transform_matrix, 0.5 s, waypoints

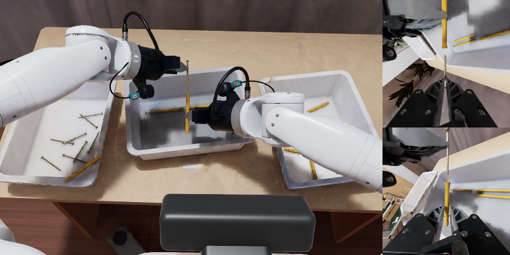R 446 41 131, 40 71 -58, 40 -71 -58, 7. L 540 54 198, 39 -72 -58, 41 70 -59, 3. Camera -10 32 835, 51 1 -86, 1 -100 0
right matrix: 0.824 0.401 0.400 0.446 0.000 -0.706 0.708 0.041 0.567 -0.583 -0.582 0.131; gripper: 0.007
left matrix: -0.826 0.406 0.391 0.540 0.004 0.698 -0.716 0.054 -0.564 -0.590 -0.578 0.198; gripper: 0.003

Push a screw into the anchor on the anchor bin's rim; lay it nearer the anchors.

right matrix: 0.824 0.400 0.401 0.446 0.000 -0.707 0.707 0.041 0.566 -0.583 -0.583 0.131; gripper: 0.000
left matrix: -0.826 0.405 0.391 0.532 0.005 0.700 -0.714 0.054 -0.564 -0.588 -0.580 0.192; gripper: 0.000
